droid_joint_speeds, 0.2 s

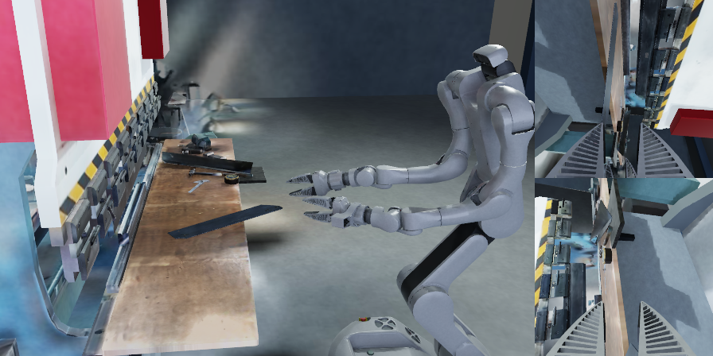R joints -82 15 1 -99 76 22 -14, 478 -327 49, 87 -41 -29, -26 12 -96, 47. L joints 81 -9 1 -92 -77 36 -4, 443 -60 74, 79 -60 -10, 10 -3 99, 47. Base. Camera 687 1710 838, -5 -94 -34, -100 5 0

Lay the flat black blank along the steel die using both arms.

[0.00, 0.00, 0.00, 0.00, 0.00, 0.00, 0.00, 0.60, 0.00, 0.00, 0.00, 0.00, 0.00, 0.00, 0.00, 0.61, 0.026, 0.042, 0.00]
